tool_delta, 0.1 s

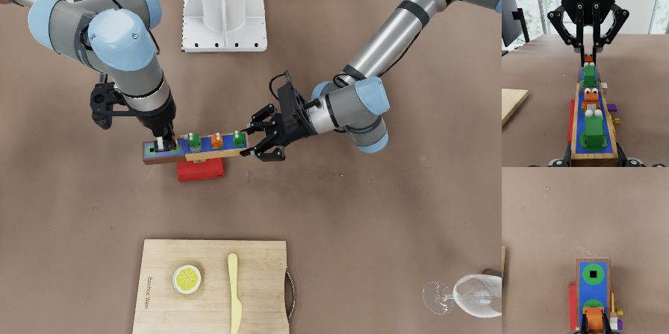R -152 657 344, 4 100 1, -11 -1 99, 18. L 10 706 365, -85 51 -10, -11 1 99, 49. Camera 803, 4 92 39, 100 -4 0

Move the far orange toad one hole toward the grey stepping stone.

R499501504500500500482 L500500500500500500460
